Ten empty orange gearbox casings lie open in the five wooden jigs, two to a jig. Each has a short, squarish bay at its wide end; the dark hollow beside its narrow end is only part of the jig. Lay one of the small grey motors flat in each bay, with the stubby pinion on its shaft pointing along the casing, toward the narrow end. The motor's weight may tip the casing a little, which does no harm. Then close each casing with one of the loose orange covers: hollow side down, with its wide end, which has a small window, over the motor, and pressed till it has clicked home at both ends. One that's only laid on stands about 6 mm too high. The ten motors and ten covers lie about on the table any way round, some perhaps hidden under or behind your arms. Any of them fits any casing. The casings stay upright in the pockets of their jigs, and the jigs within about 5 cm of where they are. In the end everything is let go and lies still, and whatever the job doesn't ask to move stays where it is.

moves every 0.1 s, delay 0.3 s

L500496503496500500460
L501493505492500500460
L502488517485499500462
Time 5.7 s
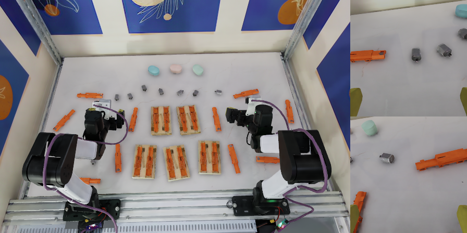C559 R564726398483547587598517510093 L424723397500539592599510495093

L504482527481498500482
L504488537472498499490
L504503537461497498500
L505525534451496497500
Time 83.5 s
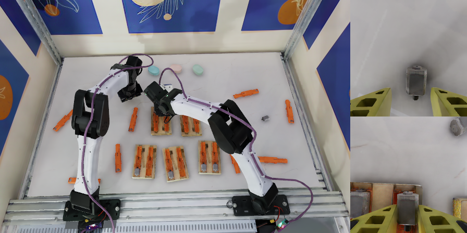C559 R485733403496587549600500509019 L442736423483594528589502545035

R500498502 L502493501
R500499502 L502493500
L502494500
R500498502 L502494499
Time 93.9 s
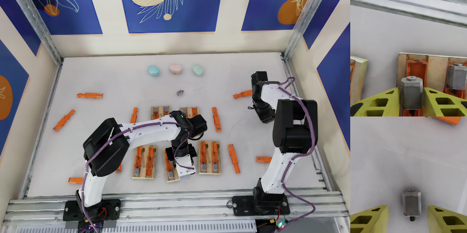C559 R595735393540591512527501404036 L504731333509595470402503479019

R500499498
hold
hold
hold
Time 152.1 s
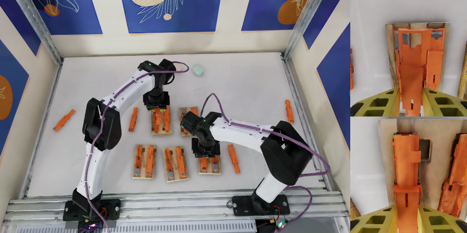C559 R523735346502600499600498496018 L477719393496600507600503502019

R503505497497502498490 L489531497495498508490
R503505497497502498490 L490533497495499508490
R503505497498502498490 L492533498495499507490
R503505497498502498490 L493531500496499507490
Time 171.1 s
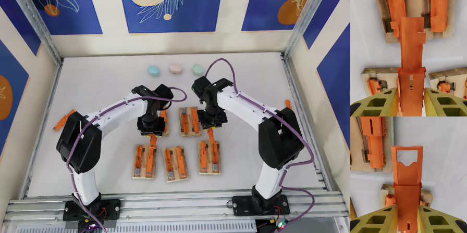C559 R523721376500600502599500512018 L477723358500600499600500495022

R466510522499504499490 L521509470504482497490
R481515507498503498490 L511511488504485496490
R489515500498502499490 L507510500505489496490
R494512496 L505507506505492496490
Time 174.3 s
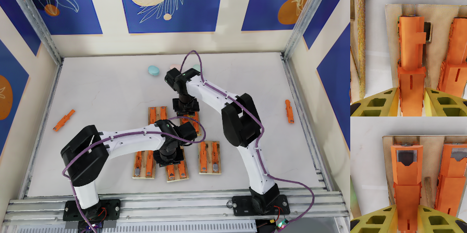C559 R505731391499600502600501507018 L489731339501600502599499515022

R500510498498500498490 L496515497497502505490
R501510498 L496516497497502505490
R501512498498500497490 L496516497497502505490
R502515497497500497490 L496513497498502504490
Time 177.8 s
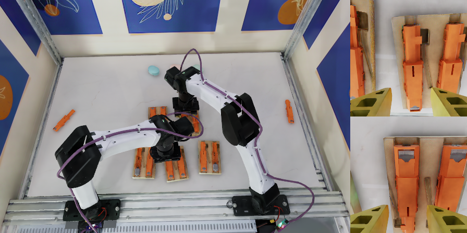C559 R509727392499600501600501505036 L483725344504600503600496508035

R588476505504499497500 L421482530502521498500
R586476507506498496500 L423482530502522498500
R586475510507498496500 L423482530503523498500
R587476510507497495500 L424483530503524498500
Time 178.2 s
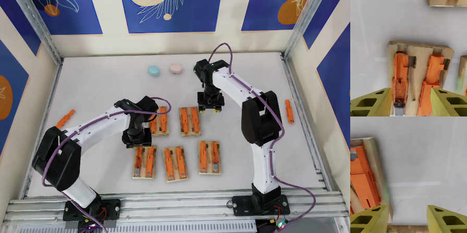C559 R537726393502600495600498497036 L455724357501600500600499501035

R587477509507497495500 L425483533503524498500
R588478508506497494500 L427483537504524498500
R587477506506497493500 L427484539504524499500
R587477507506496493500 L426484538504523499500
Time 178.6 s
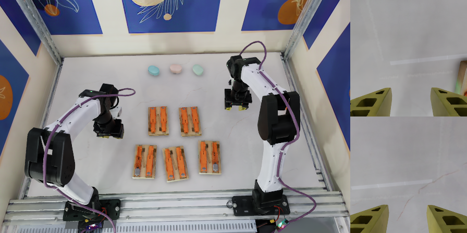C559 R565725396504600495600496492036 L427724367501600498599498486035

R587477510505496492500 L425484538504523500500
R588480511504497492500 L423484537503522501500
R582491507501497492500 L427486533503521501500
R576498500498497493500 L430488530502519501500
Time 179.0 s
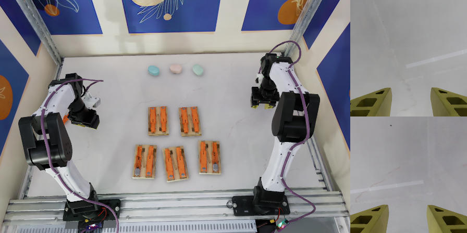C559 R592723398507600498599493488036 L401724380502600498595498469035

R557506497497497494500 L445497521501517501500
R543511498498497494500 L458505515501514502500
R524512498499496495500 L479509505500510501500
R515509502502496495500 L489507503501506502500
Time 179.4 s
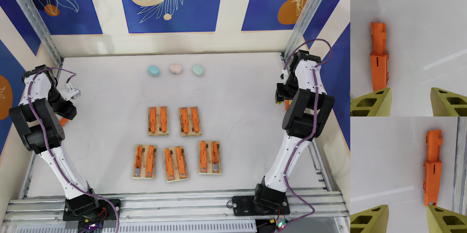C559 R617726401511599498598489485036 L377726393502600501589499454035

R510507502502497496500 L493501505504503503500
R508506500502498496500 L493500506505501503500
R508503501502498496500 L493498506504499503500
R508502500501498496500 L493495508505499503500
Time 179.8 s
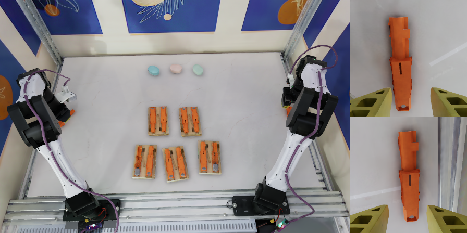C559 R621732400512599496598488487036 L373733392504600497584495446035

R508497500501498496500 L493494507504498503500
R508496499501499496500 L494493505504498503500
R507495498501499496500 L495492504503498503500
R507494497501499496500 L495491504503498502500
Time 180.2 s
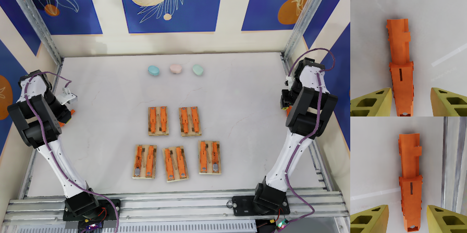C559 R621735400512599497598488487036 L373735393503600498583496445035

R507494497501499496500 L494490505503498503500
R508492498501499496500 L494490505504498503500
R506491499501499497500 L494490505504498503500
R504490500 L495490505503498502500
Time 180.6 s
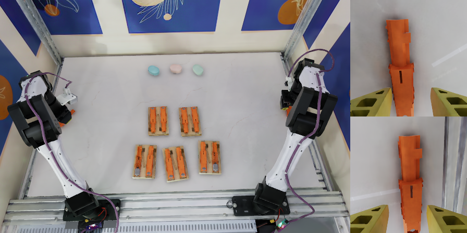C559 R621736400512599497598487487036 L373736392503600497583496445035

R503490501 L496490503503498502500
R502491502 L497490503502498501500
R501491502 L497491503502498501500
R501491502 L497491503502499501500
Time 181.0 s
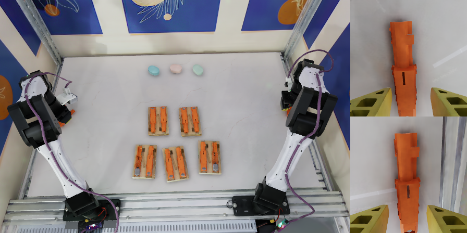C559 R622736400514599496598485489036 L373736393503600498583497445035

R501491502 L498492501
R500493501 L500494500
R500496501 L500494500
L501495500
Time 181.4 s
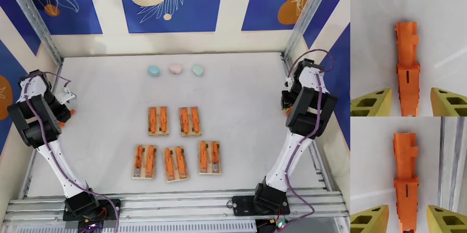C559 R622735400515599496598485489036 L372735394502600499584498445035

L501496500
L501498499
L501500498
L502501498
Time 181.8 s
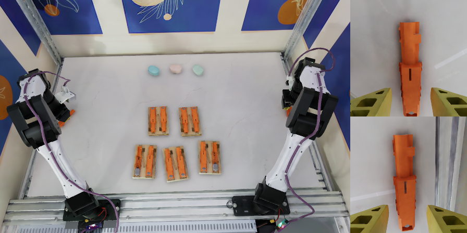C559 R623734400515599497598484489036 L372734394501600501584499446035

L502501497
L502501497
L502501498
L501501498
hold
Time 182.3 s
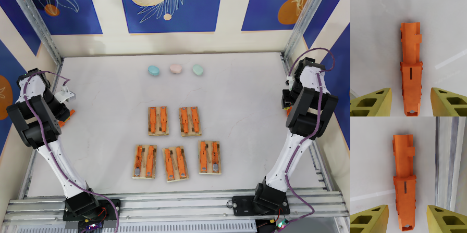C559 R623734400515599497598484489036 L372733394501600501584500446035

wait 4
R500505499 L500505499
R500509499 L500508498
R500512499 L499511498
R500513498 L499512498
R500516499 L497512501
R500519498 L496513503
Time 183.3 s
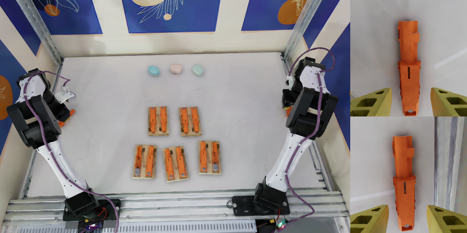C559 R623733400516599498598484489036 L372734393502600499584498446035

R500521498 L496514504
R500520497 L496513504
R500518498 L496511504
R500516498 L496509505
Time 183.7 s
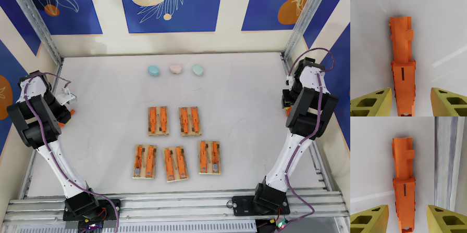C559 R623734401516599498598484489036 L373735392502600498584497446035

R500516497 L496509504
R500516497 L497508503
R500516497 L497506502
R500513497 L498505501
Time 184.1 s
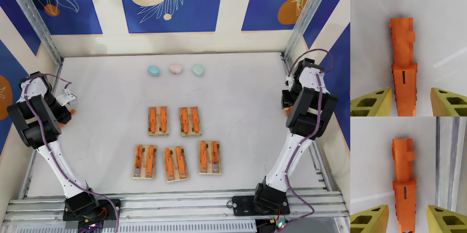C559 R623735401516599499598484489036 L372737393502600499584498446035

R499511498 L500505500
R499509499 L501505499
R499507499 L501504499
R499505499 L501504498
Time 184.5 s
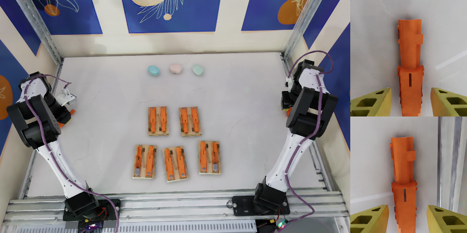C559 R623737400516599499598484488036 L371737393501600501584500446035

L501504498
L501504498
L501504498
L501504498
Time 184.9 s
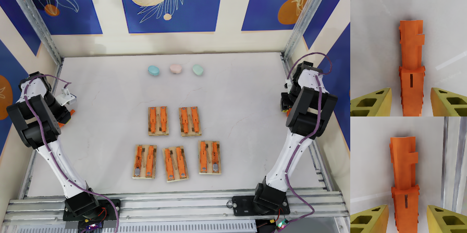C559 R623739400516599498598484488036 L371737394501600502584500446035

L501503499
L501501499
hold
hold
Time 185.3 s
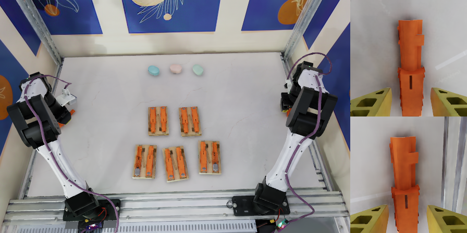C559 R623739400516599498598484488036 L371738393501600501584499446035

hold
R499499500500500500474 L501499499500500500474
R499499500500500500474 L501499499500500500474
R500499500500500500486 L501499499500500500486
R499499500500500500490 L501499499500500500488
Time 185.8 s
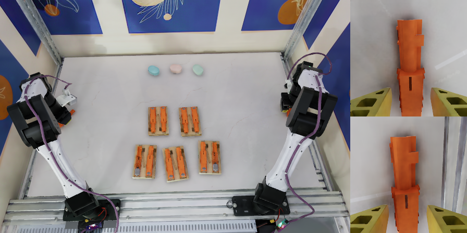C559 R623739400515599498598484489024 L371738393501600501584499446023

R500499500500500500490 L501499499500500500488
R500499500500500500490 L501499499500500500488
R500493500 L501492499
R500486500 L501485500
R499472500 L501469499500499500490
R499458500 L501453499
R491443496501499501490 L515440494502495500490
R480434488 L530433484502492500490
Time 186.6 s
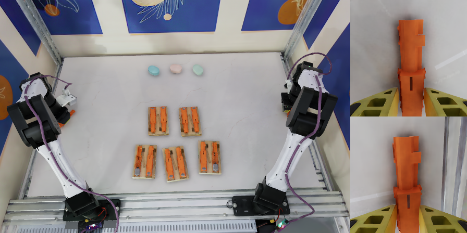C559 R623738399515599496598485489021 L372738393502600499584498446022

R458440472501499503490 L554443468501488500490
R440445463503499503490 L573456459501487500490
R423460457504499504490 L584474454501485499490
R419476455503500505490 L582484456502483499490
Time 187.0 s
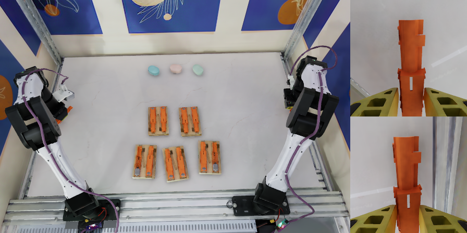C559 R621727397514599495598485489021 L376724389501600500587499450022

R422486457504502505490 L577488461504481500490
R425489461505503505490 L575488467507480500490
R426488464507504504490 L575488470508479500490
R426487466508505505490 L576489470508478499490
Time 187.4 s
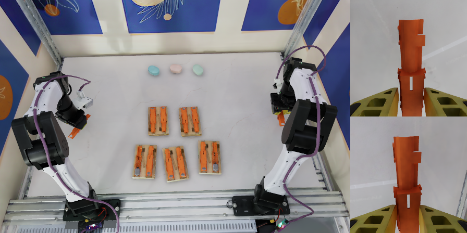C559 R596720381511599494599489495021 L405720371502600494590495457022

R427489465508506505490 L577490470508477498490
R427490464507506506490 L577492468507476498490
R427492462506507506490 L574495469507475497490
R426492461506507506490 L571499471507475497490
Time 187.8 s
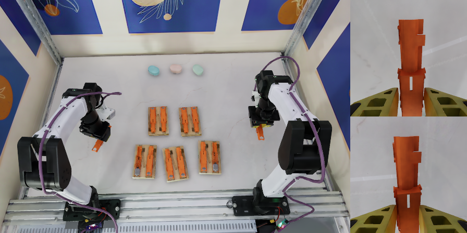C559 R574719369508600496600492498021 L427719359500600496593498464022

R431498462505508506490 L556511479507476496490
R437503465505509507490 L544520488507477495490
R454514475504511506490 L525522499506481495490
R466522485504510506490 L517520508506485495490
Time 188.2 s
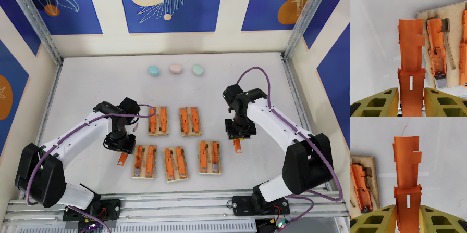C559 R547718354505600499600495502021 L453720344499600498597500475022

R480521496505509506490 L513515512506490495490
R486519502505507506490 L512513511505494496490
R489514506504505505490 L511508510505496496490
R490511506504503504490 L511506509505497496490
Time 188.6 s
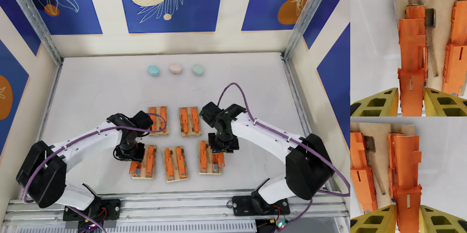C559 R537726345503600499600497497021 L456728341500600499599500490022

R491508505503502504490 L510503508505498496490
R493506503502502503490 L509501507504498497490
R494503502502501503490 L509499507504498497490
R494501502 L508498506503498497490
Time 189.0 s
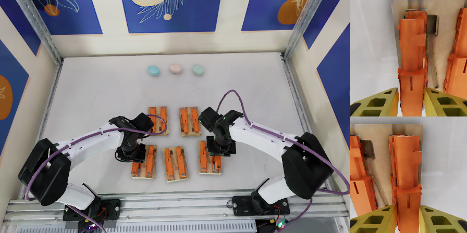C559 R536730346501600501600500494021 L456731342501600500600499491022

R495500501 L508498506503499498490
R495499501 L507498505503499498490
R496499500 L507498505503499498490
R496499500 L505498505502499498490
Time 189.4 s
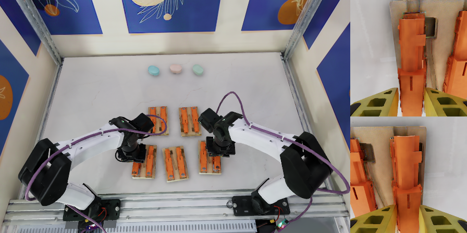C559 R535731347500600502600501494021 L457731342501600501600499492022

R497499500 L503498504
R497499500 L502498503
R498499499 L501498502
R499499499 L501498502
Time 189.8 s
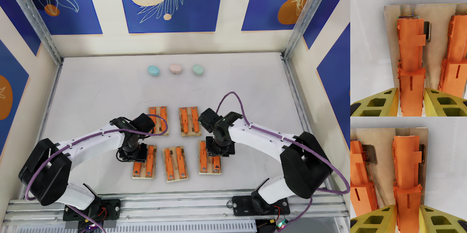C559 R535731347499600503600501493021 L458731343503600502600497492022

L501498502
R500498501 L501498502
R500498501 L501498502
R499498501 L501498501
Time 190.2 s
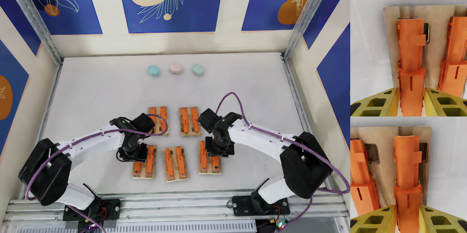C559 R534732347498600502600502493021 L458731343503600503600497493022

R500498501
hold
R500498501
hold
R499494501502500502490 L499501499500499501490
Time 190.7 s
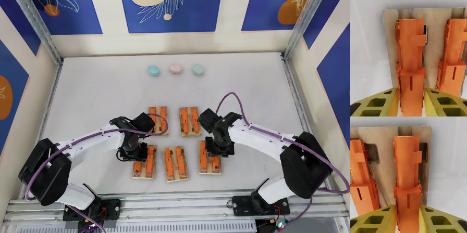C559 R534731347498600503600502493021 L459731343503600503600497493022

R498490502504500503490 L498503498499499501490
R498490501503500499490 L497505498498499502490
R498492499502500494490 L497508497497499503490
R499494498500499490490 L496510496496499504490
R501492500501500486490 L496511496496499504490
R505499502500501487490 L496509496496499504490
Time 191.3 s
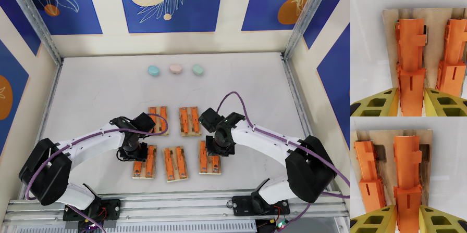C559 R533729346496600506600505494021 L458732343503600502600498493022

R509505501500502489490 L497509496497500503490
R511509502500502491490 L496510495496500504490
R510507502500502493490 L496509495497500503490
R509509502500501493490 L496508495497500503490
